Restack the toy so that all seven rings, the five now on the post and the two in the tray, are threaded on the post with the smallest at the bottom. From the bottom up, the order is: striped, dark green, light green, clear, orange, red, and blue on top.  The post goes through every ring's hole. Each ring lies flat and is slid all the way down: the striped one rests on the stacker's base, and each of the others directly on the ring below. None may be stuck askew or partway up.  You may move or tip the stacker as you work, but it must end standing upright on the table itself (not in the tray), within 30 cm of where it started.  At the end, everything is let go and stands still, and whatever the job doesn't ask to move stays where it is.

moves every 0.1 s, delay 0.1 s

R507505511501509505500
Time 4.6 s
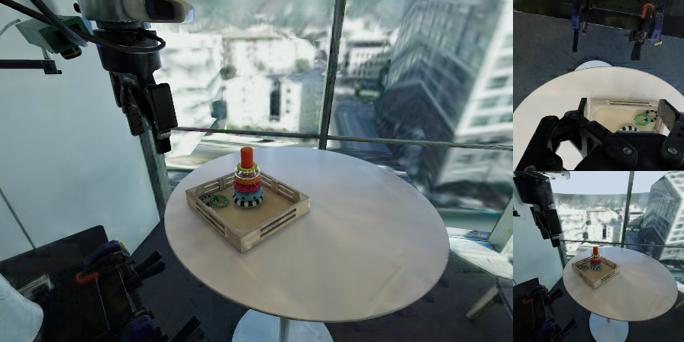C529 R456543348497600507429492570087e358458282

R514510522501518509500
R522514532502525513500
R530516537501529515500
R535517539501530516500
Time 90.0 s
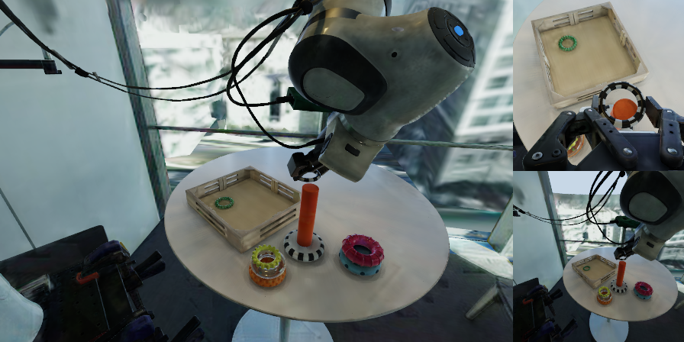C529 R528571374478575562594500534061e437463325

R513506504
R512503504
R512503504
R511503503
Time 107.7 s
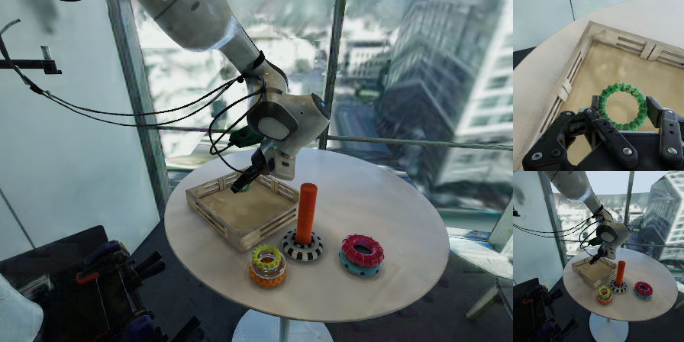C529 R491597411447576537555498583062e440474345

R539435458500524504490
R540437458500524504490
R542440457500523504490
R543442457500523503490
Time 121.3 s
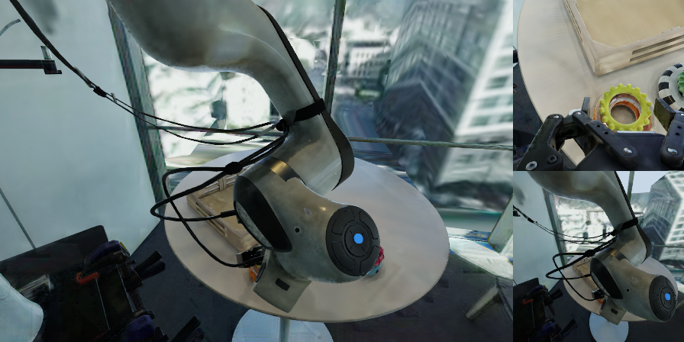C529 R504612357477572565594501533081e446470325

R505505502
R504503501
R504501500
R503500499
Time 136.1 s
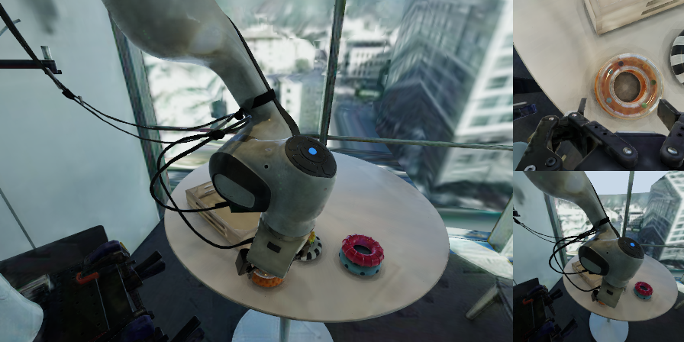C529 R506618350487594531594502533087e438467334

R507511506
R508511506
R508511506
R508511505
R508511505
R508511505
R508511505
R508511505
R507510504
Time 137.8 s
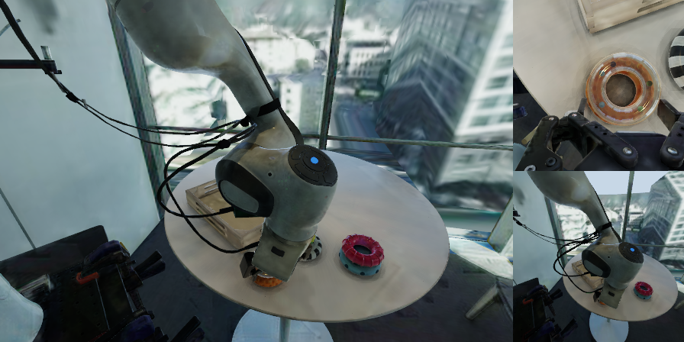C529 R508622352488594531594500534087e441470336

R499496499
R499496499
R499496499
R499496499
R499496500501501500470
R498496500501501500470
R498496500501500500473
R498496501501500500477
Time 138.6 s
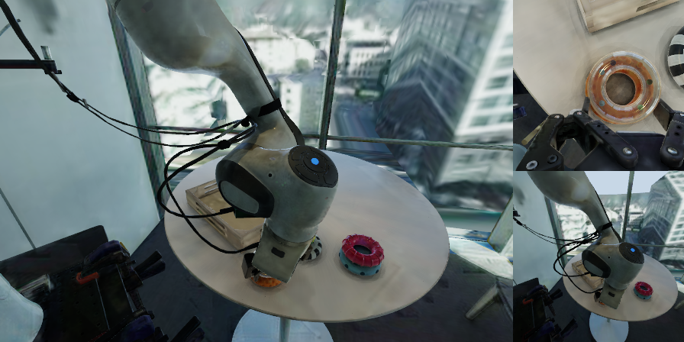C529 R508622351488594532594500534079e441470335

R498496501501500500477
R498496501501500500477
R498496501
R498496501
R498496501
R498496501
R498496501
R498496501
R498496500
R498496500
R497497500
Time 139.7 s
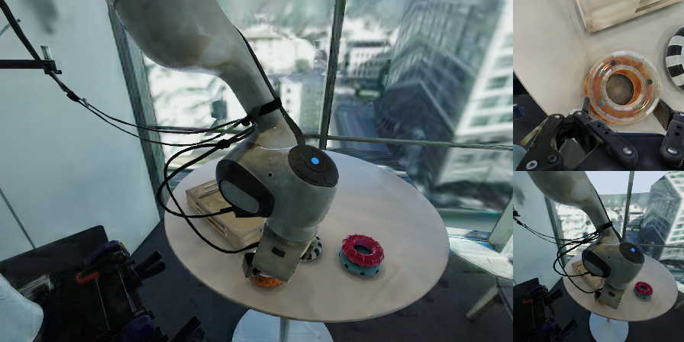C529 R509621351489594532594500534079e441469335

R496498500
R495499499
R495500499
R496500499
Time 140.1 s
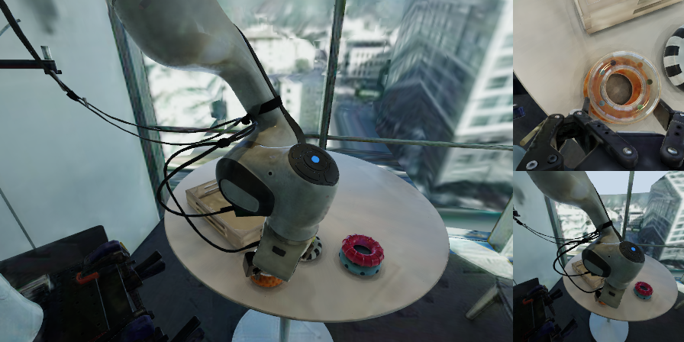C529 R509621351489594532594499534079e441469335

R496500500
R497500500
R497500500
R497500500
R497500499
R497500499
R497499500
R498499500
R498499500
R498499500
R498500500
R495488499
R493476498
R494458499
R496444499
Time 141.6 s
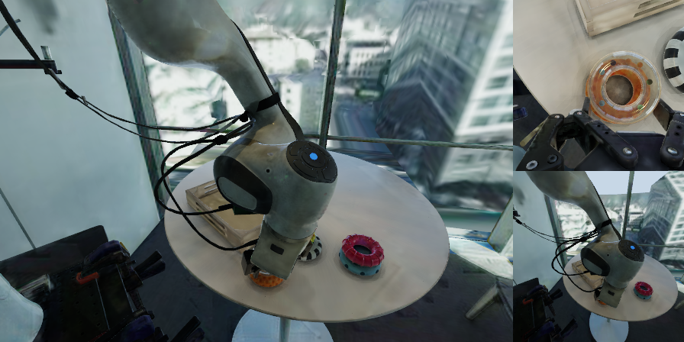C529 R508617352489594533594499534079e437466333

R500430502
R502423506
R507421510
R510423513498502502490
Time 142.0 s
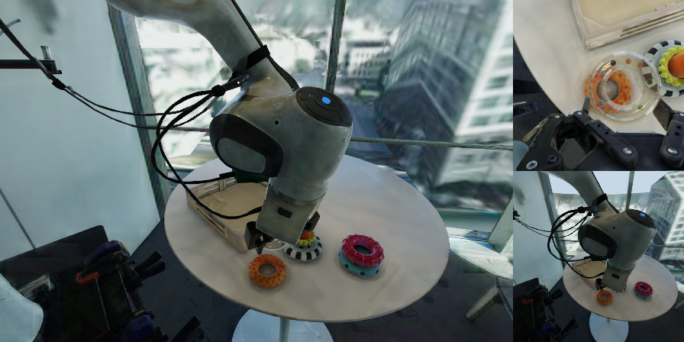C529 R511596353489594534594498535079e428458327

R518428518498502502490
R527432521497502502490
R538440526497501502490
R546448530496501502490
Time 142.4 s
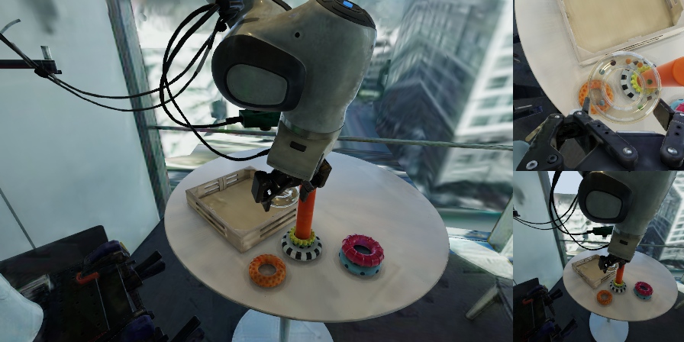C529 R516573360490593536594497535079e421453323

R549472531495501502490
R550496530495501502490
R539520521494501502490
R529535515494501503490
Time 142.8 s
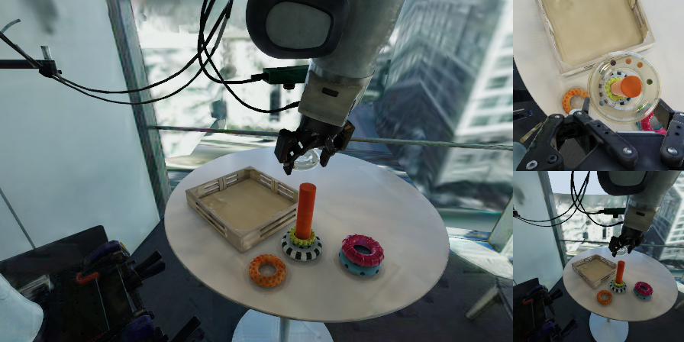C529 R527564368490593536594496535079e424455325

R519537509495502503490
R514533506496502502490
R513522504498502501490
R513513504
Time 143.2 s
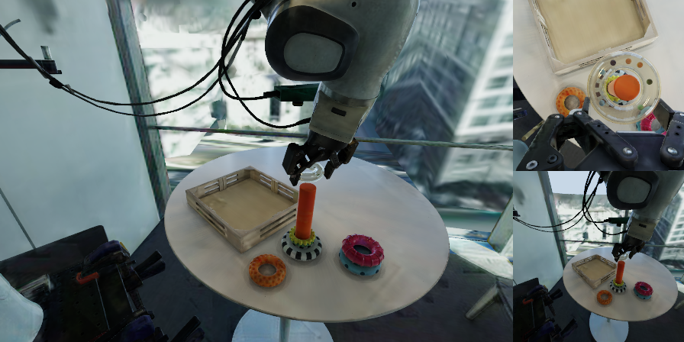C529 R529572369487593533594501534079e429459330

R513507504
R513505504
R512506504
R510507503
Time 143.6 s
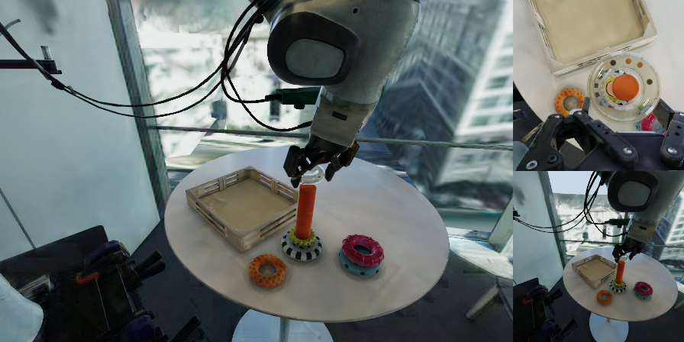C529 R530573369488593534594500534079e430460330

R508507502
R508506502
R508506502
R508506502
R507506502
R507506502
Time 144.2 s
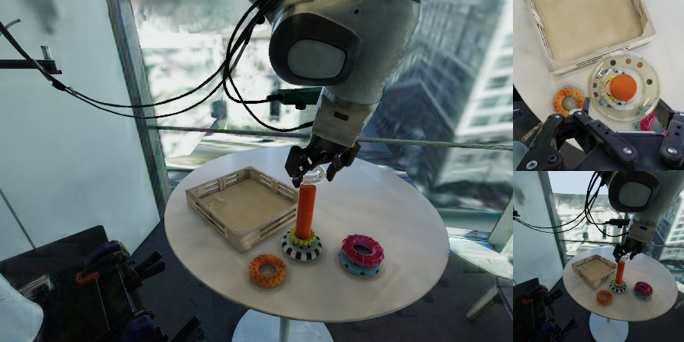C529 R530573369488593533594500534079e430460331

R506505502
R506504502
R505504502
R505503501
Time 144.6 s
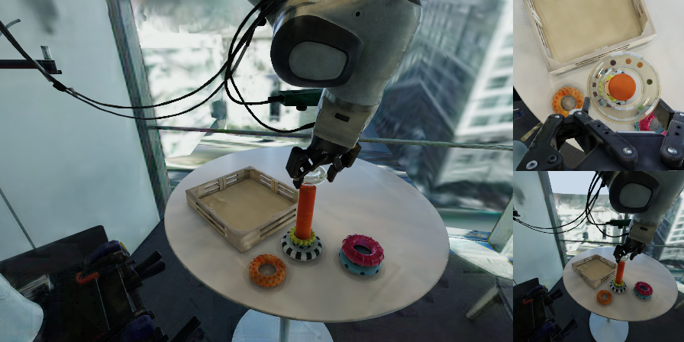C529 R531574370488594533594500534079e431461332

R505504501
R505503501
R504503501
R504503501
R504504501
R504503501
R504503501
R504503501
R506509503
R508514504
R507520503
R506523502
R505525502
R506526501
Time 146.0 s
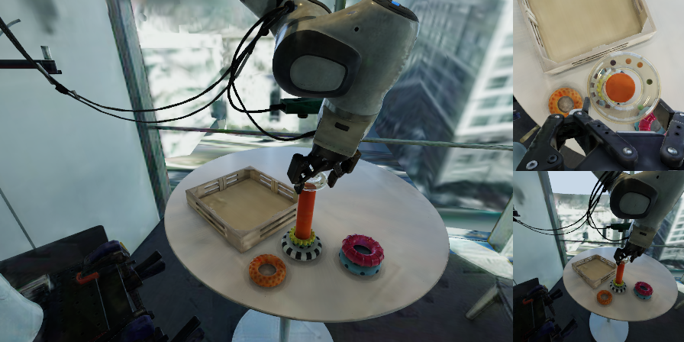C529 R532579370488594533594501533079e434463333

R506534502
R507541502
R506535502
R505539501
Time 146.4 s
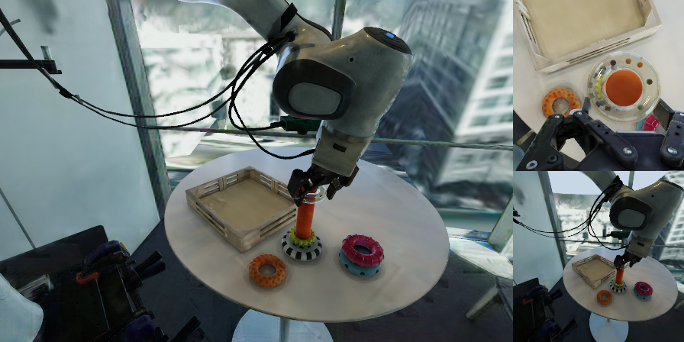C529 R532589370488594533595501533079e437467335

R505541501
R505533501
R505533501
R505531501
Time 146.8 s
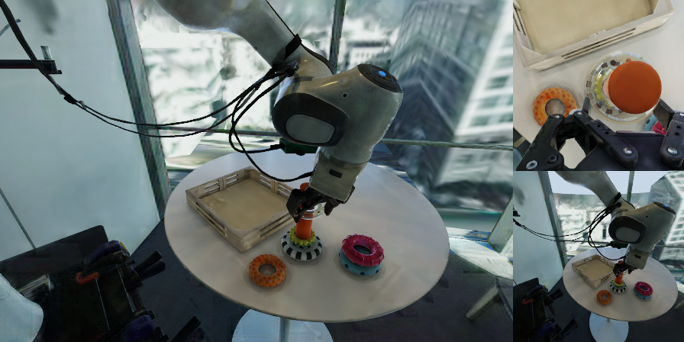C529 R532599370488594533595501533079e441471338

R505529502
R505525501
R503520500
R501516500
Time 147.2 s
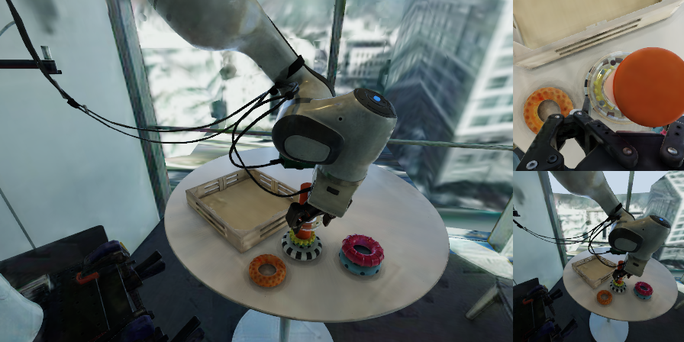C529 R532606370488594533595501533079e444474339

R500513500
R499511499
R499510499
R499511499
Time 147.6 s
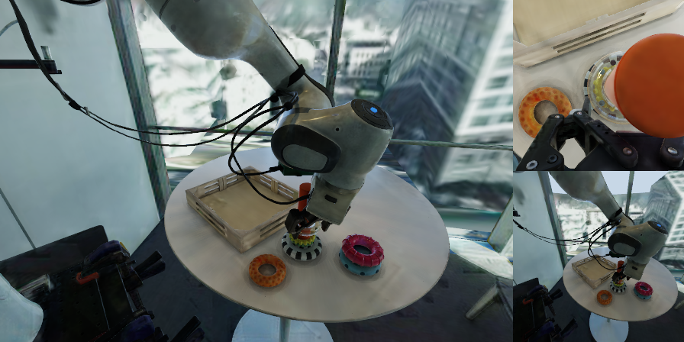C529 R532610370488594533595501533079e446476340

R499511499
R499510499
R499508499499499499514
R500505499499499499508
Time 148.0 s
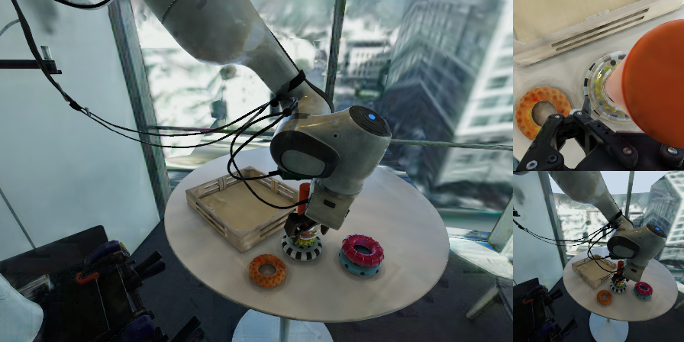C529 R532613370488594533594501533079e446477340

R500503500499499499508
hold
hold
hold
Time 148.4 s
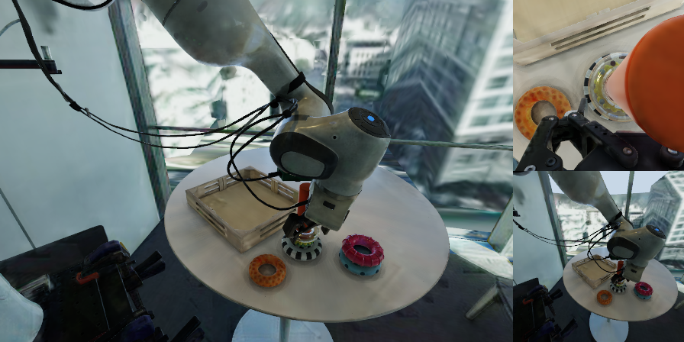C529 R532613370488594533594501533087e446477340

hold
hold
R499502499
R499502499
hold
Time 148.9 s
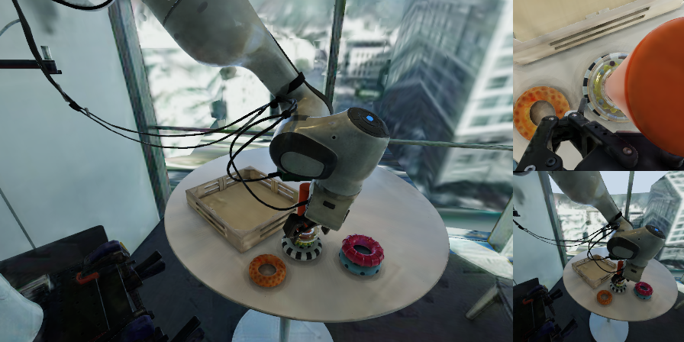C529 R532613370489594532594500533087e447477340

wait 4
R503495487
R508489475
R504486459
R497483447
R475486444
R454490445502499503500
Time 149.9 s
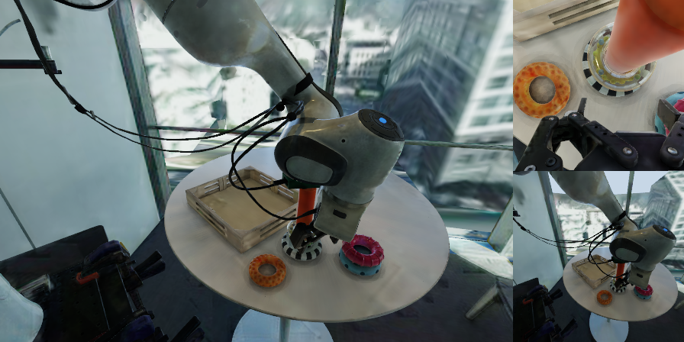C529 R535612357491595530594499533087e446476337

R438497455502499503500
R431502463
R438507479
R447509490
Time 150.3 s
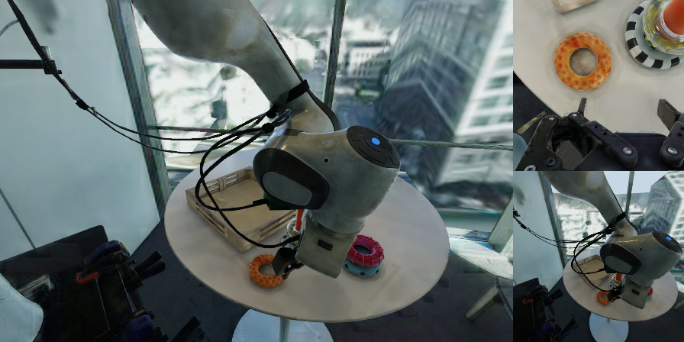C529 R519615344488595530594501534087e444471333

R465503499
R479498502
R489493503
R494490503502501499500
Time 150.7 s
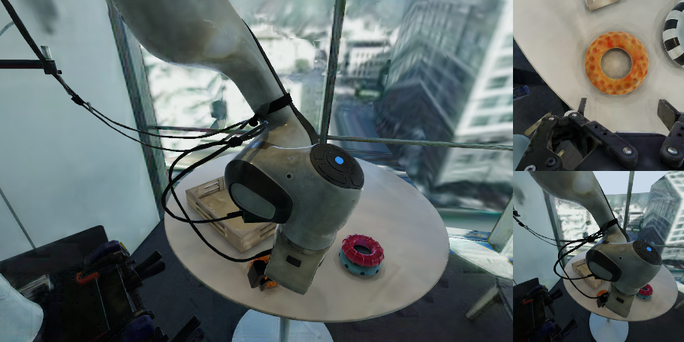C529 R512619343487595530594502535087e442469332

R495490503502501499500
R495491502
R495492502
R494492502
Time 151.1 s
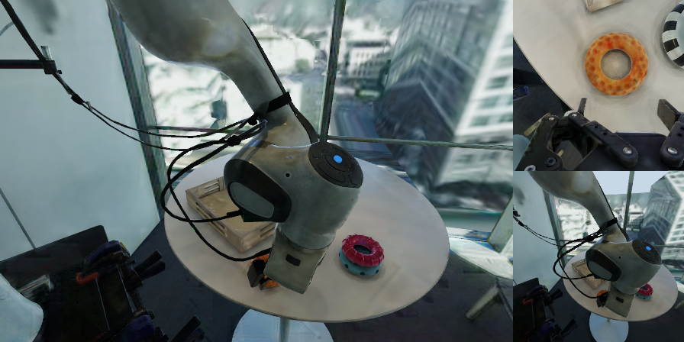C529 R512618343487595530594502535087e441468332

R494492502
R494492502
R495492502
R495492502
R495492502
R496494502
R496495502
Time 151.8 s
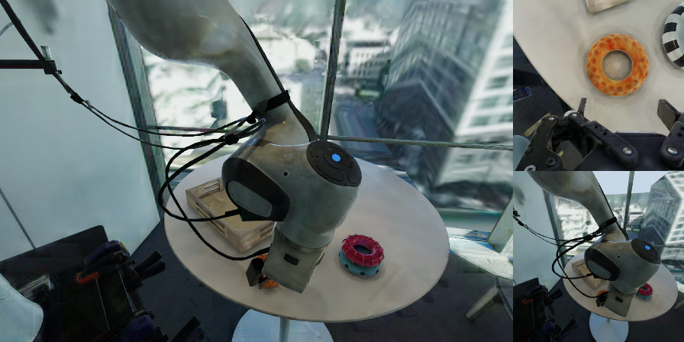C529 R511618343488594531594501534087e441468332

R497495502
R497495502
R497495502
R497495502
R497495502
R497496501
R498497501
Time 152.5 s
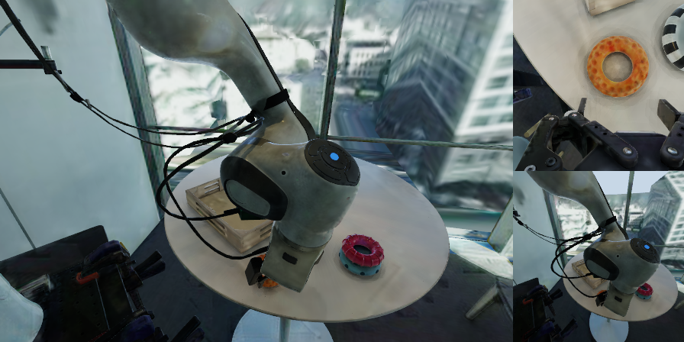C529 R511617344488594531594501534087e440467331

R499498500
hold
hold
hold
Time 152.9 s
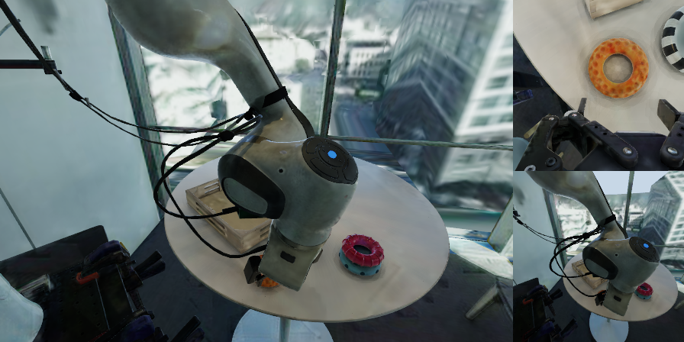C529 R510616344488594532594500534087e440467331

hold
R498511505
R496519510
R496522510
R496525510
R498525508
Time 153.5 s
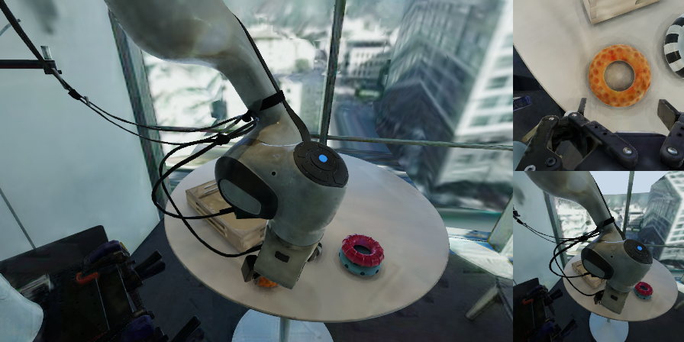C529 R509619347489594533594500534087e440468332

R500523507
R501520506
R503517505
R504514506
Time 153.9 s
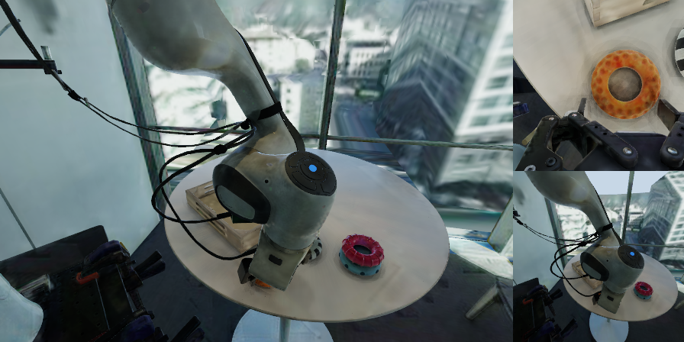C529 R507623349488594532594500534087e442470334

R504512507
R504511508
R503511509
R504511507
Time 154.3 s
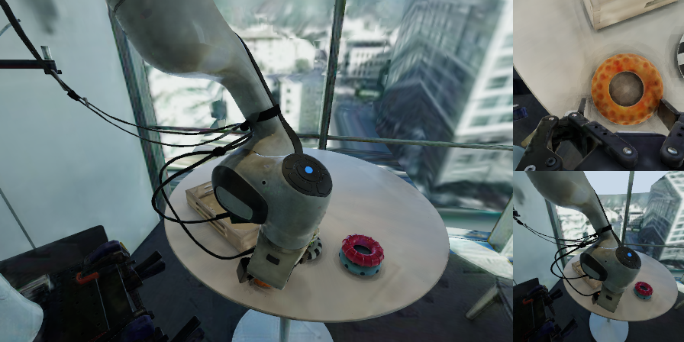C529 R506624351489594532594500534087e442470334

R504510505
R504510503
R505510502
R505510502
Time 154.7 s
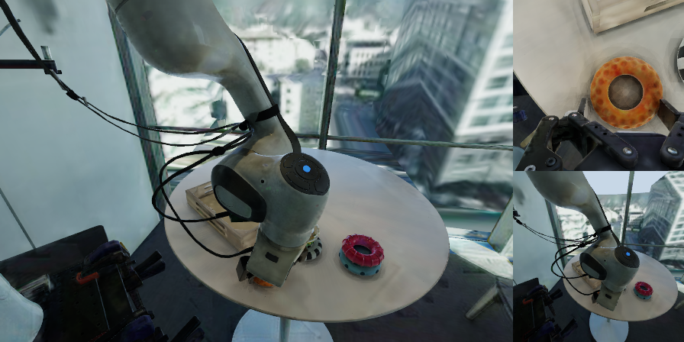C529 R506625352489594532594500534087e442471335

R505510502
R505510502
R505510502
R505509502
R503507501
R502505500
R502502500
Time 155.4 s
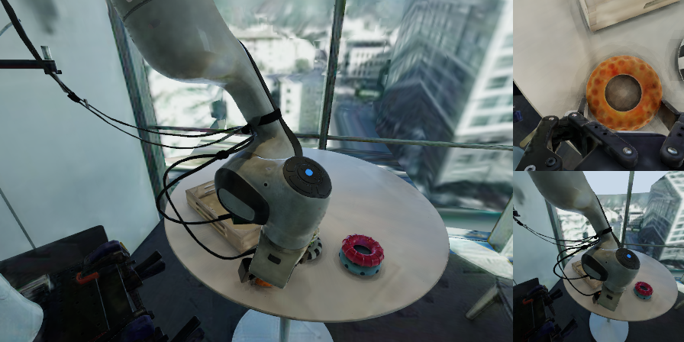C529 R507627352488594532594500534087e443472336

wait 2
R502498500
R502498500
R501498500
R501498500
R501498500
R501498500
R501498500
R501498500501501500470
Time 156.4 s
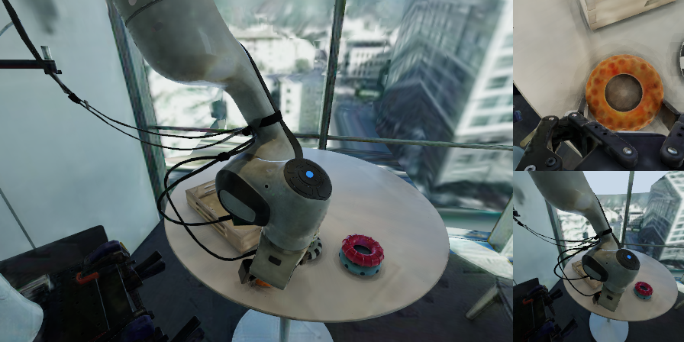C529 R507627352488594531594500534087e444472336

R501498500501501500470
R501499500501501500472
R500499500501500500473
R500500500500500500473
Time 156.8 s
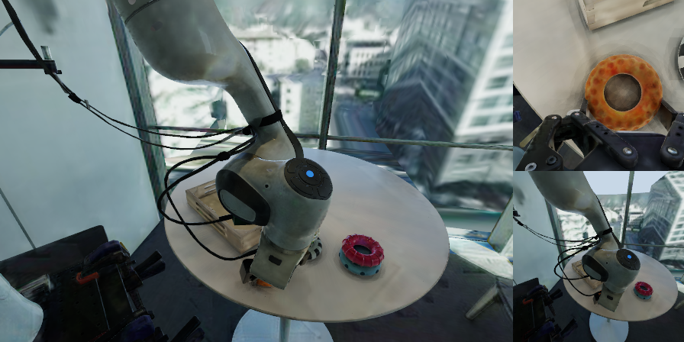C529 R507627352489594532594500534083e443472336

R500500500500500500474
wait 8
R498487499
R495474499
R496453500
R495435500
R495417504
R494408506
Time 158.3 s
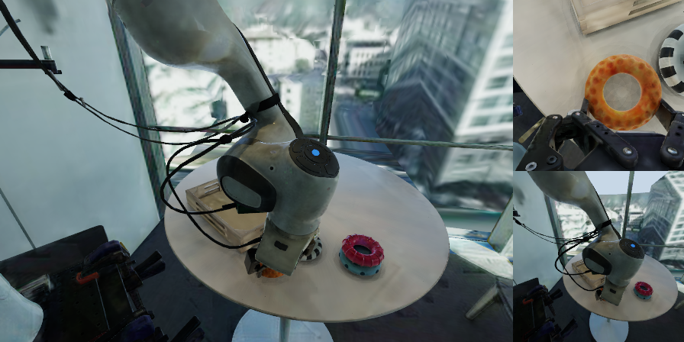C529 R511615353490595530594499534082e437466333

R496405509502501503490
R497407510502501503490
R503412513501501503490
R510416516
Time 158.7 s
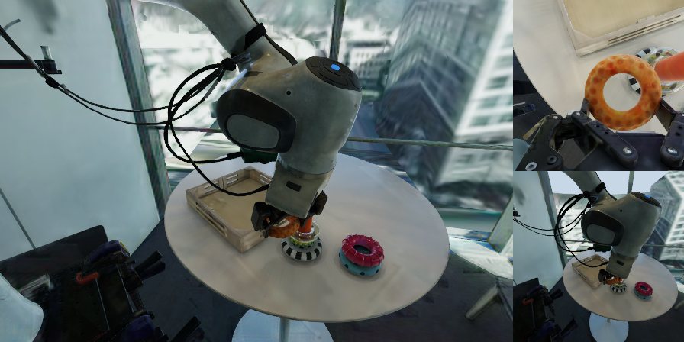C529 R515588357490594533594498534082e426457327

R521423522
R529430527
R536459529498500503490
R540486530497500503490
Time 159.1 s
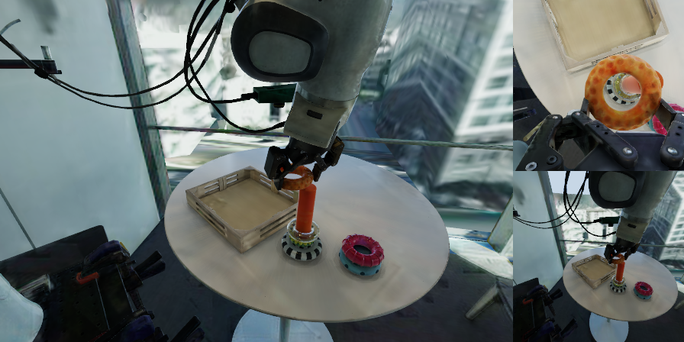C529 R523565367491593535594496533082e423455325

R531515520496500503490
R522533512496500503490
R512536505497500504490
R507529500498501503490
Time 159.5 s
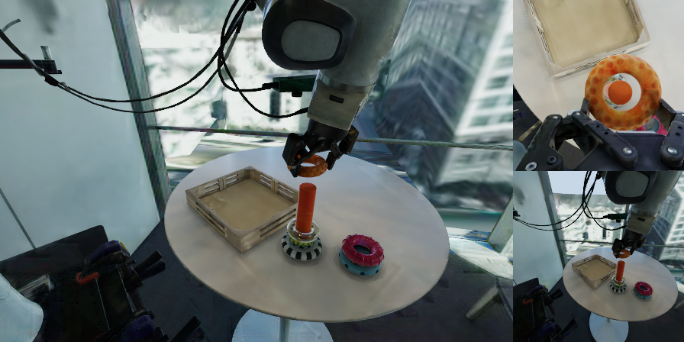C529 R530569372490594533594498534082e428458330

R506516499
R505505498
R504499499
R504497498
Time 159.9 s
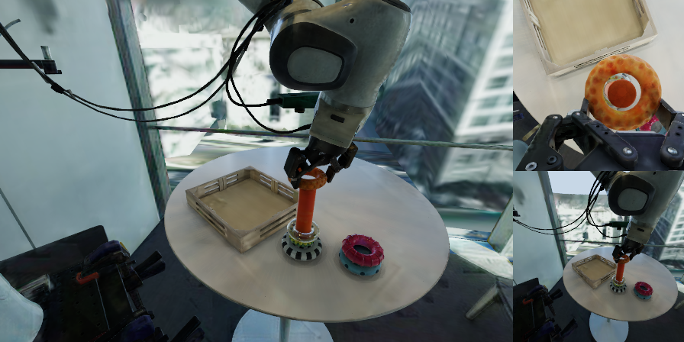C529 R531575372488594531594501533082e431461333

R503497498
R502498498
R502498498
R502499498
R502499498
R502499498
R502499498
R502499497
R501499498
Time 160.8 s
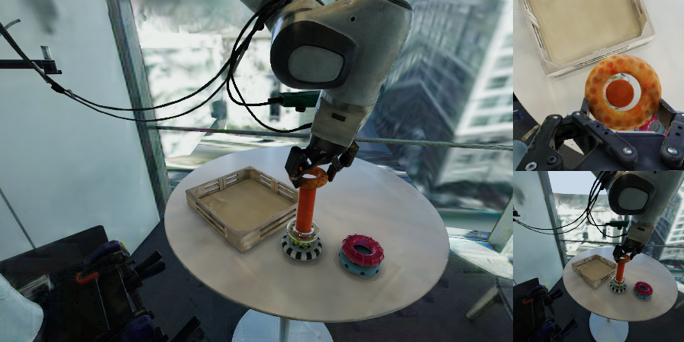C529 R531575372488594532594501533082e431461333

hold
hold
hold
hold
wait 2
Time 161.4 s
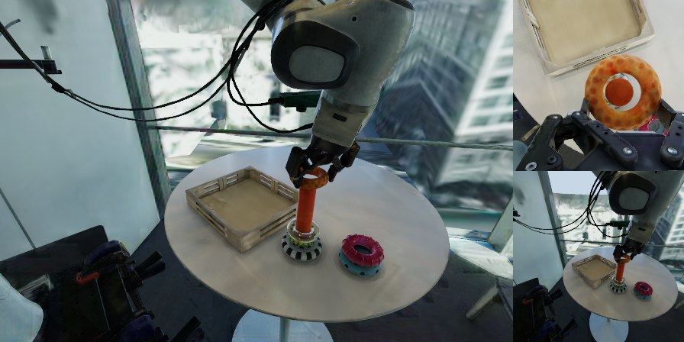C529 R531575372488594532594501533082e432461332

hold
R502504500
R504509501
R504514502
R504519501
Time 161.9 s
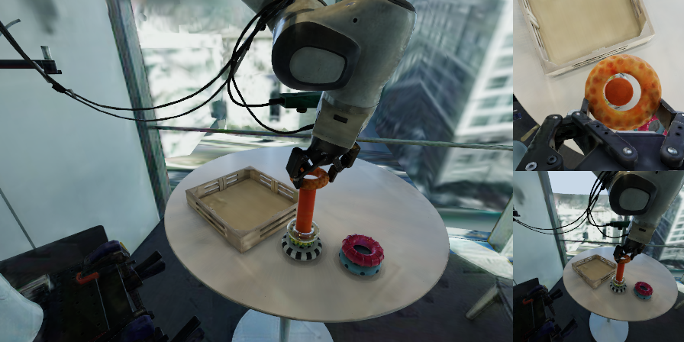C529 R532576372488594532594501533082e432462333

R504522501
R504523501
R506528501
R507534502
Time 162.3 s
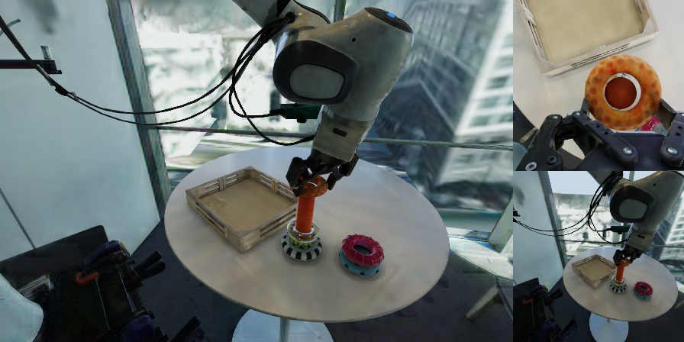C529 R532582372487594532594501533082e435465334

R507542501
R506546501
R506537500
R505533500
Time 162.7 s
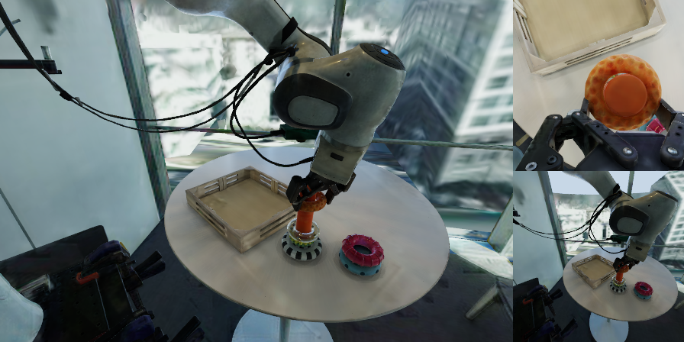C529 R532594372487594532594501533082e439469337

R505527501
R505524501
R505520501
R502517499
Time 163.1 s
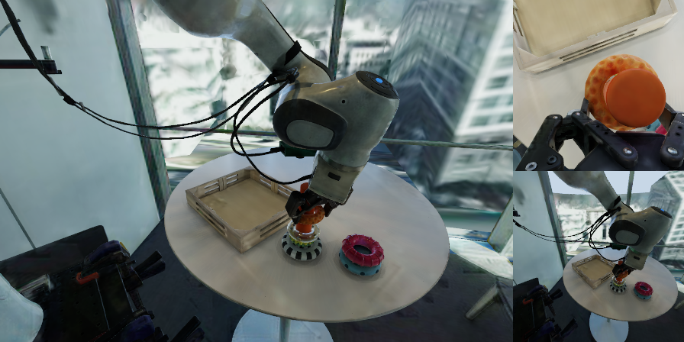C529 R532601372487594532594502533082e442472338

R501514499
R499512498
R498511498
R498510497
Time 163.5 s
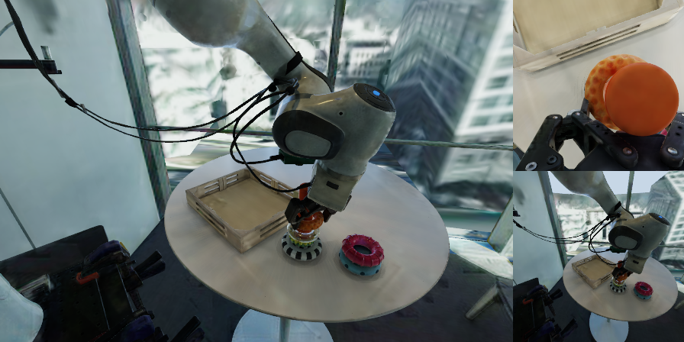C529 R532605372487594532594501533082e444474339

R498510497
R498511497
R498509498
R498506498500500499514
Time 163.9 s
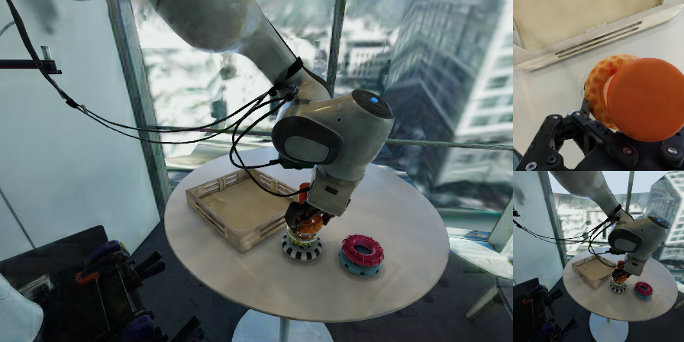C529 R532607372487594532594501533082e444475339

R498504498500500499506
R499502498500500499506
R499502498
R499502498
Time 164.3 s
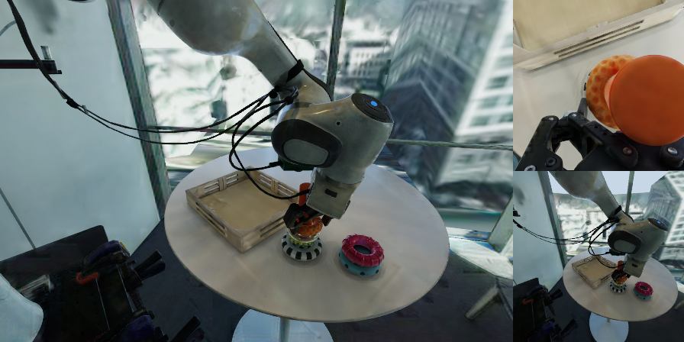C529 R532608372487594533594501534087e445475339

R498502498
R498502498
R498502498
R498502498
R498502498
R498502498
R498501499
R498500499
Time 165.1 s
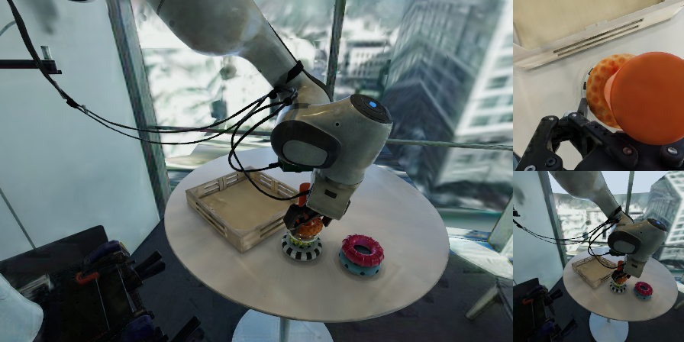C529 R532608372488594533594500533087e445475339

R498500499
R498500499
R498500499
R498500500
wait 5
R499498500
R499498500
R504492487
R509486474
R522481459500505500500
